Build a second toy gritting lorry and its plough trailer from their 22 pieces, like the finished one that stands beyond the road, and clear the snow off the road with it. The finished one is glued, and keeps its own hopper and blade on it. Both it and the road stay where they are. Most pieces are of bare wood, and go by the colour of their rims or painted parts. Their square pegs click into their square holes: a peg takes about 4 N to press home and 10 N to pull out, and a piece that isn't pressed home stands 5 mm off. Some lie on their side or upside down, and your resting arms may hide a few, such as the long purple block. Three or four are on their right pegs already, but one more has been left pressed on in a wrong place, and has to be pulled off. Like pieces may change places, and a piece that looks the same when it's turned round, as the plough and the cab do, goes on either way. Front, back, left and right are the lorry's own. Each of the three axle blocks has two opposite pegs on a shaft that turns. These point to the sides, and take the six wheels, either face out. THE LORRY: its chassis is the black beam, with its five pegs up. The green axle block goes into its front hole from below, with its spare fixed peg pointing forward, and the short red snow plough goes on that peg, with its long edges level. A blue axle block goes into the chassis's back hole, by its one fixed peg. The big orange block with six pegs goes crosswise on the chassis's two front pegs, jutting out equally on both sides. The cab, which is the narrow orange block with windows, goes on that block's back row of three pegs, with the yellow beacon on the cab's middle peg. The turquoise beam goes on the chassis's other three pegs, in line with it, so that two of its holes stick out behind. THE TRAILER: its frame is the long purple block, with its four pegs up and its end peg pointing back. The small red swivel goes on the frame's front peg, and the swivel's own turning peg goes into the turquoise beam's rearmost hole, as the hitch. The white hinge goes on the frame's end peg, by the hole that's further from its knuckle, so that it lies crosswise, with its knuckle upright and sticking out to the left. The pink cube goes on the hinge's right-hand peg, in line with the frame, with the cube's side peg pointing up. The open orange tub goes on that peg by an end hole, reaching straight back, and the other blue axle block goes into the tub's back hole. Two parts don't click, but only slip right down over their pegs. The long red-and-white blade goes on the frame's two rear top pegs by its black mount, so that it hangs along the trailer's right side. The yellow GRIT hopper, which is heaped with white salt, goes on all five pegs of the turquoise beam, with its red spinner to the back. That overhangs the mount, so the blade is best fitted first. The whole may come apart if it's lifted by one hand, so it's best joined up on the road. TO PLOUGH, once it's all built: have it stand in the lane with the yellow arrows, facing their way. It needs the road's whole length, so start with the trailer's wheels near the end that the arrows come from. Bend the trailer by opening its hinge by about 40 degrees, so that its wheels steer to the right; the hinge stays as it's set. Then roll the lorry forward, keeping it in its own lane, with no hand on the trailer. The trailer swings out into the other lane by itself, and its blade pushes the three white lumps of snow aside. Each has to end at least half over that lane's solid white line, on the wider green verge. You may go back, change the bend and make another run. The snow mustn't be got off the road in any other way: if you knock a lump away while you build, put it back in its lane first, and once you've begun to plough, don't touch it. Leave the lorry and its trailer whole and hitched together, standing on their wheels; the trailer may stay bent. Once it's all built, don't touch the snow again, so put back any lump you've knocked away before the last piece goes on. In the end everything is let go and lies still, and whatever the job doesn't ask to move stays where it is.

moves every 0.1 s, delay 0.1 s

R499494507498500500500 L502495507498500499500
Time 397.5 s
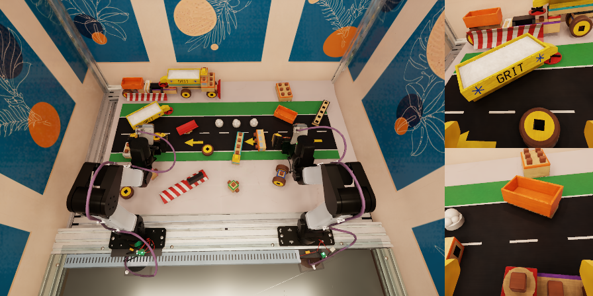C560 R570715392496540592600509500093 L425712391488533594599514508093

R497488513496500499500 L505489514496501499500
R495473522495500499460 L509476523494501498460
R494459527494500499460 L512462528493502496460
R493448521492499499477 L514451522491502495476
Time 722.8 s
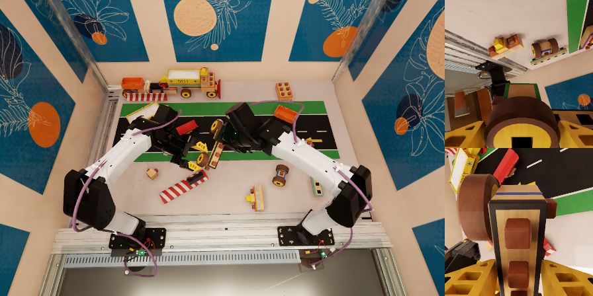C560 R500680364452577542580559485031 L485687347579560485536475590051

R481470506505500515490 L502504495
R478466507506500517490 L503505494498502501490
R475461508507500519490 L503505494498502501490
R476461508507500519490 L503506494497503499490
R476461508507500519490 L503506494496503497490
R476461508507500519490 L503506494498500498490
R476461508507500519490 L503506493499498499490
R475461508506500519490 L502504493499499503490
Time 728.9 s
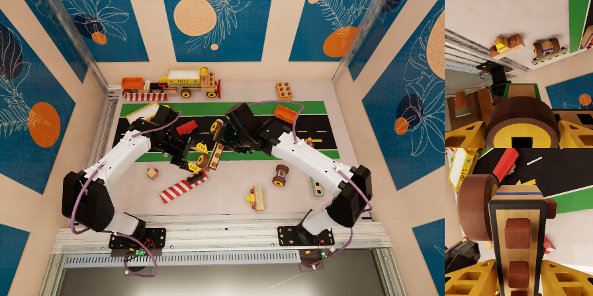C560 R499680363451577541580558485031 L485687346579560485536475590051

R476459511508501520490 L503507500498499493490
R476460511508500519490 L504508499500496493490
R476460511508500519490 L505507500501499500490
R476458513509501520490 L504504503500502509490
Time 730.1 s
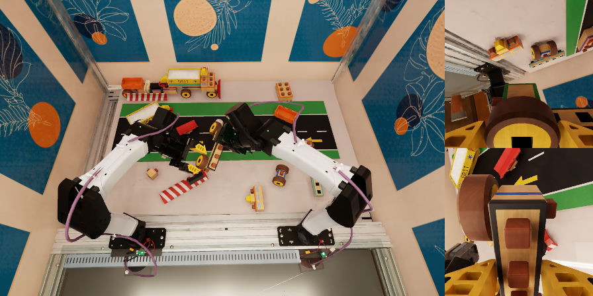C560 R498680362449577539579559486031 L484686344578562490532473591051

R479460515509503518490 L507509508493510497490
R479460515509503519490 L506508509491514496490
R477460513508502519490 L505506504497507499490
R475460511508500520490 L503506500503500502490
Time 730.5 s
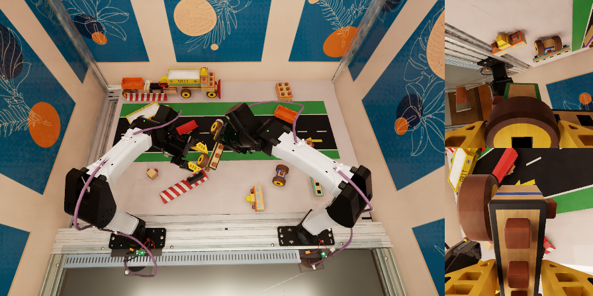C560 R500680363452577542580558483031 L485687347579558480538478590051

R473459509508499520490 L502506498504497503490
R473458510508499520490 L503506498503498504490
R475459512509499519490 L504507501502499504490
R476459512509500519490 L505508502501500503490
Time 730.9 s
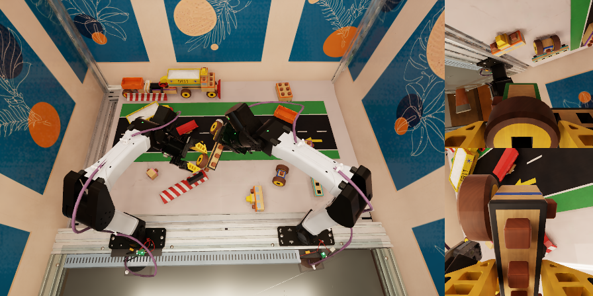C560 R499680363451577541579559483031 L484686346580558484536476590051

R483470510507500513490 L504506502502500503490
R488479509506500509490 L503505503502500502490
R490483508505500507490 L503504504503500502490
R494489507504500504490 L503503504503499502490
R497494505503500502490 L502502505503499502490
R500498504502500500490 L502502505504499502490
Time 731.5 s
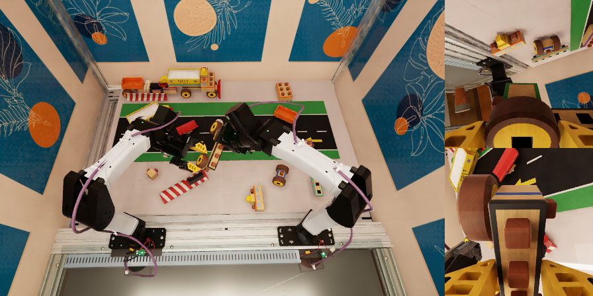C560 R499680363451577541579559483031 L484686346580558484536476590051

R502500503501500499490 L502501505504499502490
R503502502 L502501506504499502490
R504505501501500497490 L502501506504499502490
R505507500500500496490 L501500506505499502490
R507509499499500494490 L501500506505499502490
R509511499499500493490 L501499507505499502490
R510512498499500493490 L501499507505499502490
R510512499499500493490 L501499507505499502490
R509512499499500493490 L501499507505499501490
R509512498499500493490 L501499507505499501490
R509512499499500493490 L501499507505499501490
R509512499499500493490 L501499507505499501490
R509512499499500493490 L501499507505499501490
R509512499499500493490 L501499507505499501490
R509512499499500493490 L501499507505499501490
R509511498499499493490 L501499506504499501490
R508511498499499494490 L500499506503499501490
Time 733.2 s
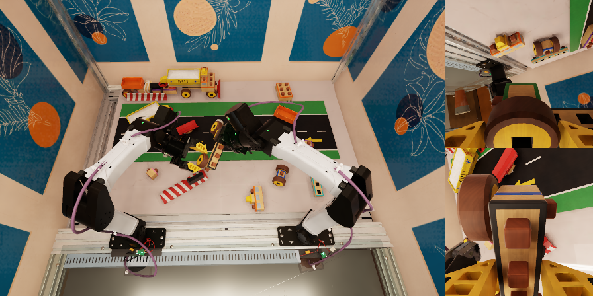C560 R500680363452577541579558483031 L485687346579560485536475590051

R507511497498499494490 L500498505
R507511497498499494490 L499498505
R507511497498499494490 L499498505
R507511497498499495490 L499498504
R507511497498499495490 L499498504
R507511497498499495490 L499498504
R507511497498499495490 L499498504
R507511497498499494490 L499498504
R507511497498499495490 L499498504
R507511497498499495490 L500498504
R507511497498499495490 L500498504
R507511497498499495490 L500498503
R507511497498499495490 L500498503
R507511497498499495490 L500498503
R506510498498499495490 L500498503
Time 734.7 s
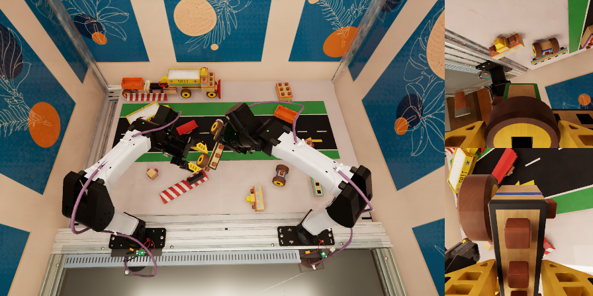C560 R500680363452577542580558484031 L485687346579560485536474590051

R506509498498500496490 L500498503
R506509498498500496490 L500498503
R500502500500500500490 L500499502
R494494502501500504490 L501500501
R494495502501500504490 L501500501500500500536
R496496501 L501501501500500500536
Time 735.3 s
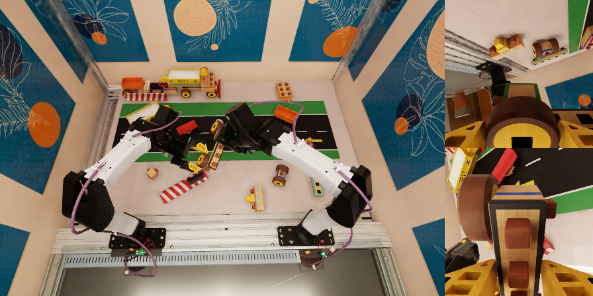C560 R500680363452577542580558484031 L485687346578560486536474590056

R495496501501500503490 L501501502500500500529
R491491502501500506490 L500502501
R489488504502500508490 L500502501
R487487504502500508490 L500502501
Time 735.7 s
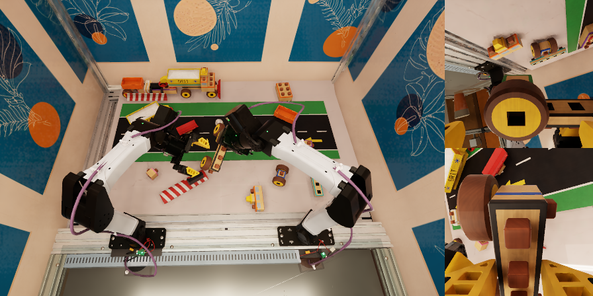C560 R502682362456580541583554483031 L485686347579560487536473589085

R487487504502500508490 L500503501
R487487504502500509490 L500502501
R486486504502500509490 L500503501
R486486504502500509490 L496500502
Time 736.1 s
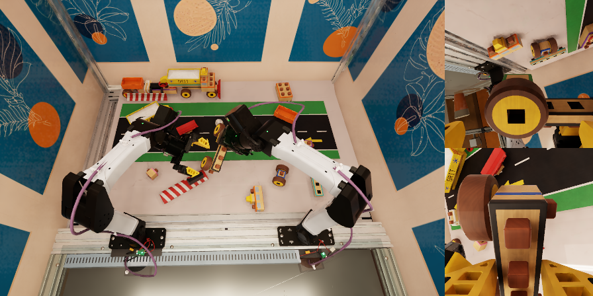C560 R502682362457580541583553483031 L485686347579560487536473589085

R486486504502500509490 L492496502
R486486504502500509490 L488492502
R486486504502500509490 L483490502
R486486504502500509490 L480490499497501501500
R486486504502500509490 L478490496496502501500
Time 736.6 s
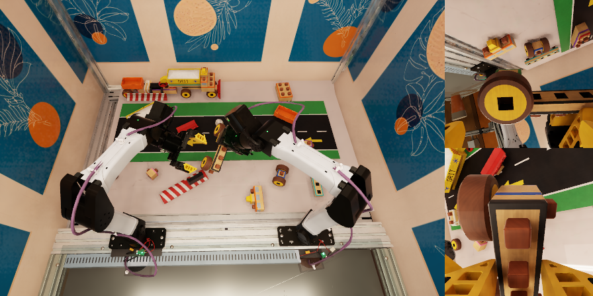C560 R502682362456580541583554483031 L481682350579560491534469589085

R488487504502500508490 L479494497497504501500
R491490503501499506490 L481498498499506501500
R494492501501499505490 L483508504504509503500
R496494500500499503490 L485518510508512505500
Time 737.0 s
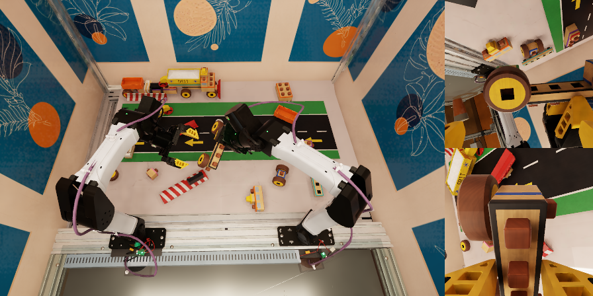C560 R500680364453577543580558484031 L475677352579562494535463586085

R497495500 L485526515512513508500
R498496499 L484529518515514510500
R498496500 L482529520517515511500
R498496500 L480529524518515511500
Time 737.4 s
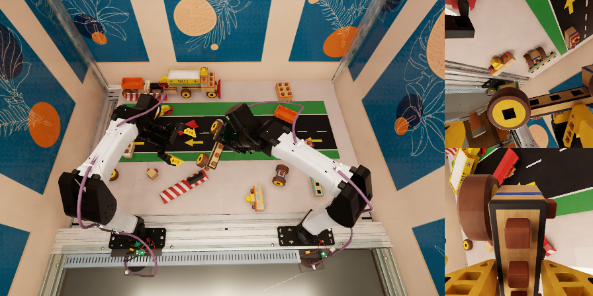C560 R500680364452577543579559484031 L472682356574567496547452574085

R498496500 L479530526518516511500
R498496500 L479531526519517512500
R498496500 L479530527519518512500
R499496500 L478530527520518512500
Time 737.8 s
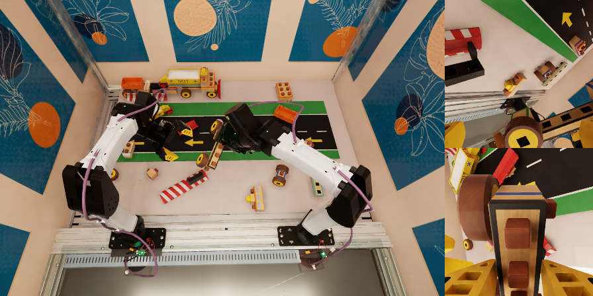C560 R499680364451576542579559484031 L466687362567574500561444557085

R499497500 L476529528519518513500
L476530528519519514500
L475530527518519514500
L474530527517520515500
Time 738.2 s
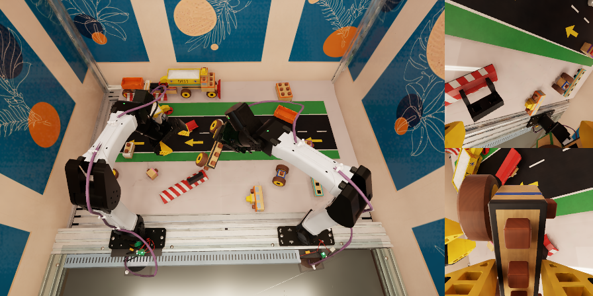C560 R499679364451576542579560484031 L461692369560580506574442534085

L472530527516520515500
L472530527516521516500
L471531526515521516500
L471531525514522516500
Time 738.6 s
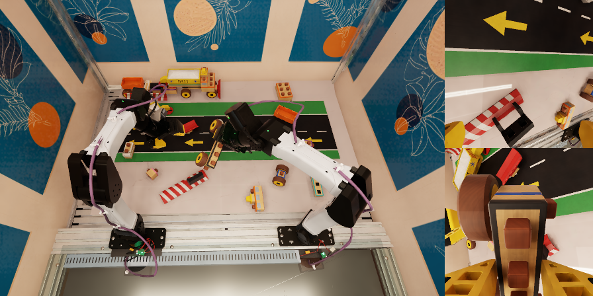C560 R499679364451576543579560485031 L454697376551585511585448511085

L470530525513522517500
L469530524512522517500
L468530523511522518500
L467530523511523518500
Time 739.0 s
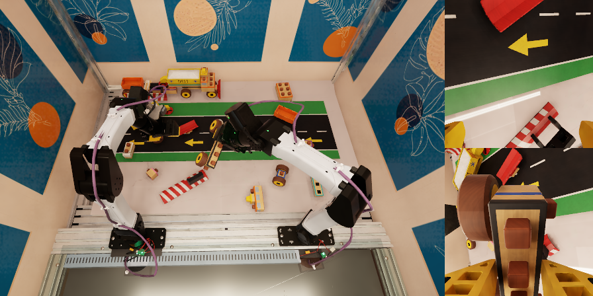C560 R499679364451576543579560485031 L446702382541590516591460488085

L466531522510523518500
L466531522509523518500
L465530521507524519500
L465530521506524519500
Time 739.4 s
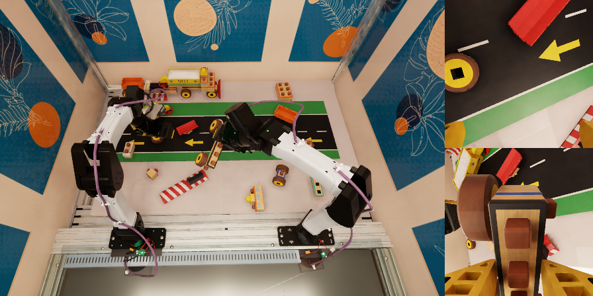C560 R499679364451576543579560485031 L438707388531593520591477466085

L465530519505523519500
L467531516504521518500
L474527512502517514500
L481528510500513511500
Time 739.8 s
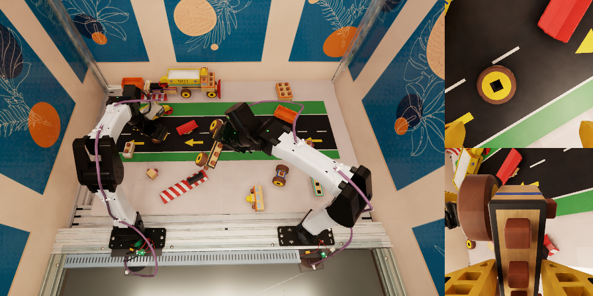C560 R499679364451576543579560485031 L430711393521595523585494448085

L487530508498509508500
L489532506497507506500
L491531504496505505500
L492531502496504504500
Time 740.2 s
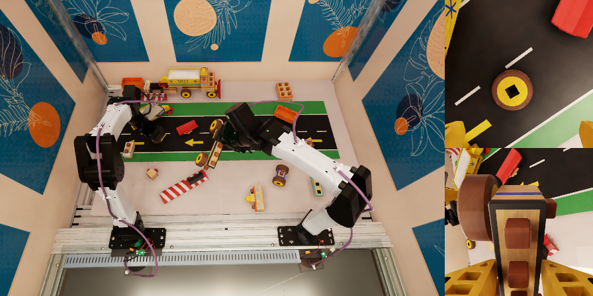C560 R499679364451576542579560484031 L428714395518595524582500442085

L493532500495502503500
L494534498494502503500
L495534496493501503500
L495535494492501502500
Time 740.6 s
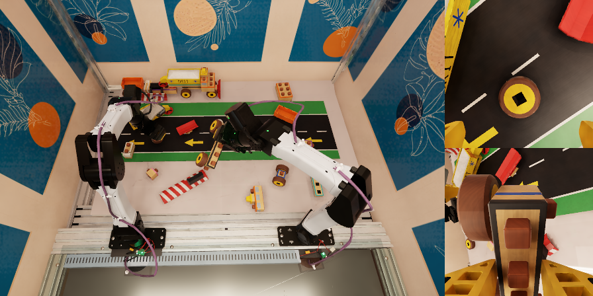C560 R499679364451576542579560484031 L428715397517595527581502442085

L496534493492501502500
L496533492492502502500
L496532491492502502500
L496531491492502502500
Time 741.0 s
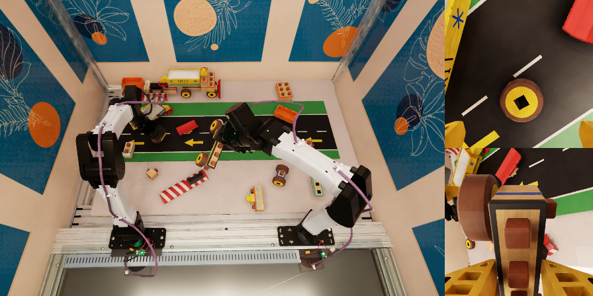C560 R499679364451576542579560484031 L428716398517595527581502442085

L496530491492501502500
L496530491492501502500
L496530491491501502500
L496530490491501502500
L496530490491501502500
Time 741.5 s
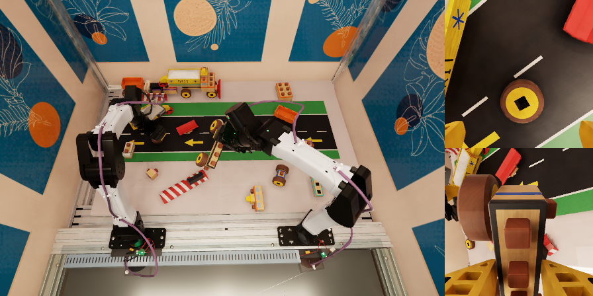C560 R499679364451576542579560484031 L428716398517595527581502442085

L496529490492501502500
L496529490492501502500
L496529490492501502500
L496528491492501502500
L496528491492501502500
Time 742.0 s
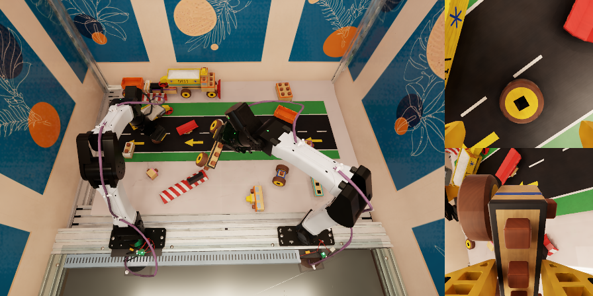C560 R499679364451576542579560484031 L428717398517595526581502442085

L496524492493501502500
L497519493494502502500
L497518493495502502500
L497518493495501501500
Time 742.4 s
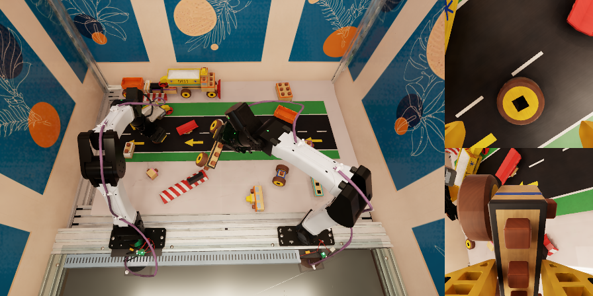C560 R499679364451576542579560484031 L428719397516596525581501441085

L497518493494501501500
L497517494495501501500
L497517494495501501500
L497517494495501501500
L497517494495501501500
L497517494495501501500
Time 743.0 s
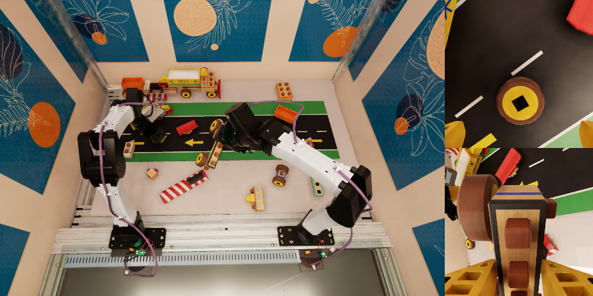C560 R499679364451576542579560484031 L428719397516596524581501441085

L497515494495501501500
L498510496496501501500
L498504498
L498501498
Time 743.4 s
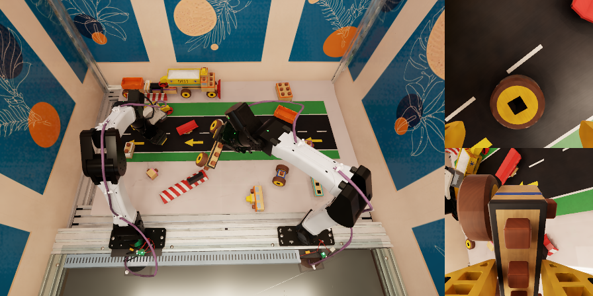C560 R499679364451576542579560484031 L428723396516597520580500440085

L498500498
L498500498
L498506500499499501500
L498511502498499502500
L498511502
L500512503
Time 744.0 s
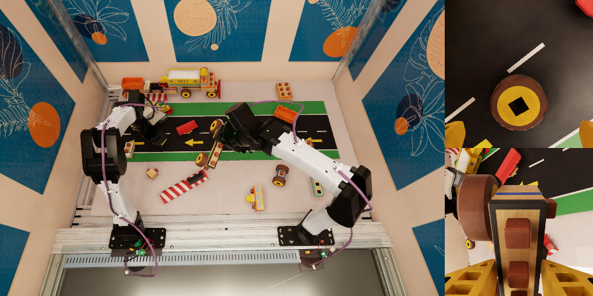C560 R499679364451576542579560484031 L427726396515597519580499440085

L501509504
L502508505
L503509504
L503511503
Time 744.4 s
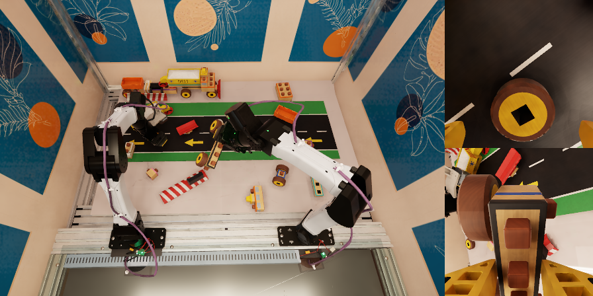C560 R499679364451576542579560484031 L427728397514597519580500440085

L503510502
L503509501
L503508501
L503506501
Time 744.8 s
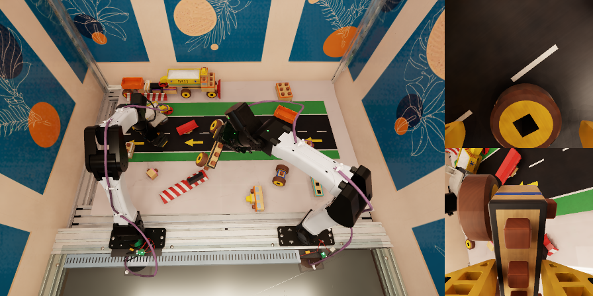C560 R499679364451576542579560484031 L427730398514597519580500440085

L503505501
L503503500
L503503499
L503503499
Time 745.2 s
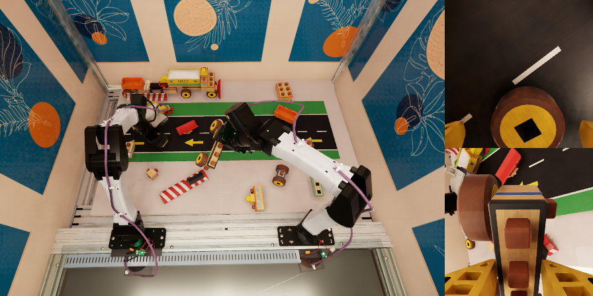C560 R499679364451576542579560484031 L427731398514597519580501440085

L503502499
L503502499
L503502499
L503502499
L503501499
L503501499
L503501499
L503501499
L503501499
L503501499
hold
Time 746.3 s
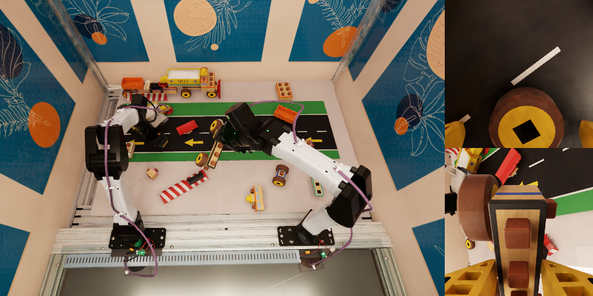C560 R499679364451576542579560484031 L427731398514597519581500441085

hold
hold
L499501500500500500460
L499501500500500500460
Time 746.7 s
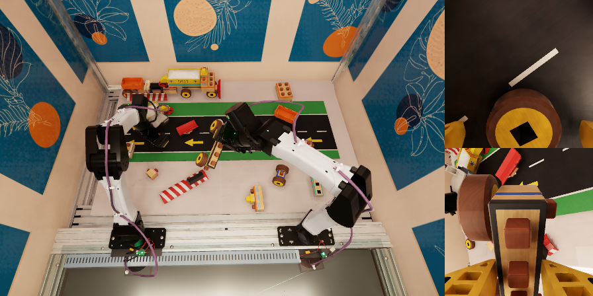C560 R499679364451576542579560484031 L427731398514597519581500441067

L499501500500500500460
L500500500500500500460
L500500500500500500460
L500500500500500500460
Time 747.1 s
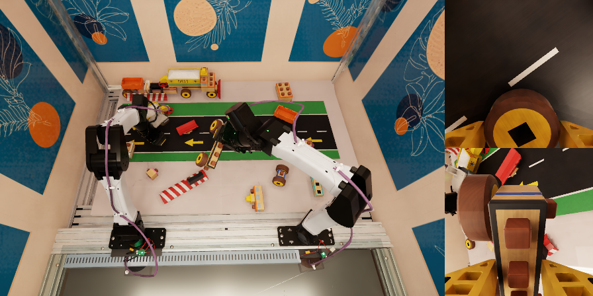C560 R499679364451576542579560484031 L427731398514597519581500441051

L499500500
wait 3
R500500499504494497490
R499501499508488494490
R499501499512482491490
R498502498514479490490
